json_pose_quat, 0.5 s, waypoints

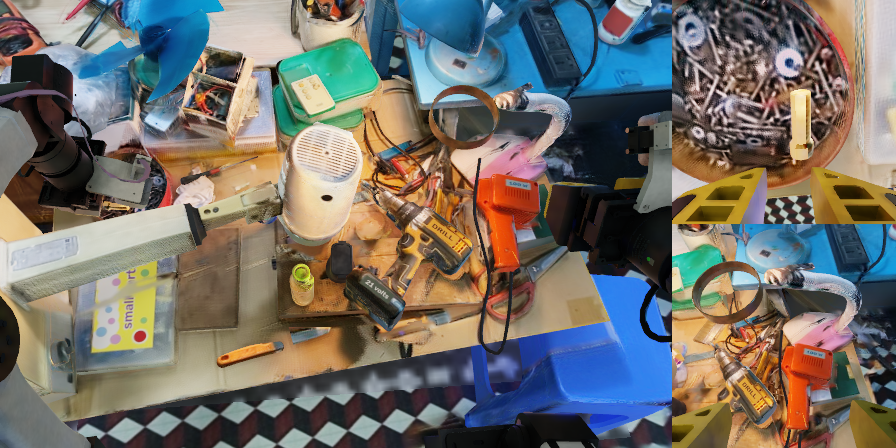R 251 -287 326, 80 2 -61, 2 -100 -1, 59. L 404 316 79, 11 5 -99, -98 14 -10, 22. Camera 53 4 734, 40 -7 -92, -7 -100 4
{"right": {"position": [0.251, -0.287, 0.326], "rotation": [0.008, -0.896, -0.008, -0.444], "gripper": 0.059}, "left": {"position": [0.404, 0.316, 0.079], "rotation": [0.056, -0.654, 0.754, -0.016], "gripper": 0.022}}

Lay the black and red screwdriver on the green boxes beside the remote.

{"right": {"position": [0.252, -0.291, 0.331], "rotation": [0.000, -0.890, 0.003, -0.456], "gripper": 0.060}, "left": {"position": [0.446, 0.200, 0.092], "rotation": [0.103, -0.758, 0.617, -0.185], "gripper": 0.028}}
